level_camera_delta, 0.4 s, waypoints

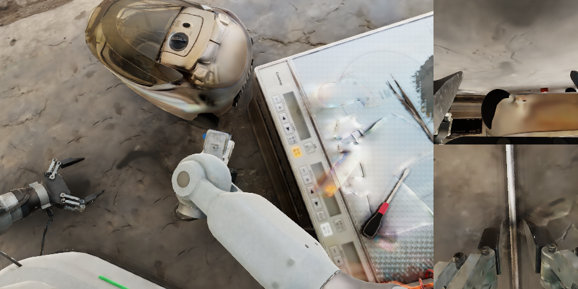R -48 849 137, 5 98 21, 96 0 -27, 23. L -371 833 130, 62 65 45, -58 -1 81, 101. Camera 864, -7 97 24, 100 7 0

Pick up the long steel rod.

R498503502500500500477 L525498489500501499500
